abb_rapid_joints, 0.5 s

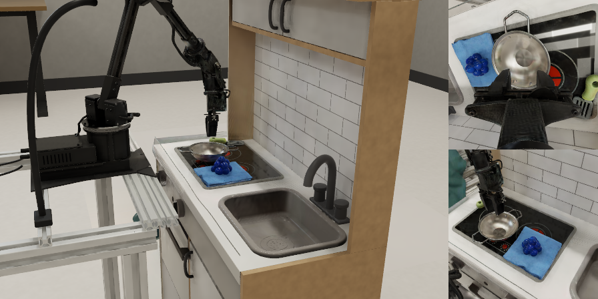R joints 30 23 22 -15 58 51, 263 112 123, -7 -32 -95, 19 93 -32, 36. Camera -100 -1027 513, 31 89 -34, 95 -33 1
MoveAbsJ [30.0,23.3,22.0,-14.7,58.1,50.6], vmax, fine, tool0;
g_MoveTo 35.9;

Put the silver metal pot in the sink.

MoveAbsJ [36.1,28.1,15.6,-15.9,63.0,55.7], vmax, fine, tool0;
g_MoveTo 30.5;
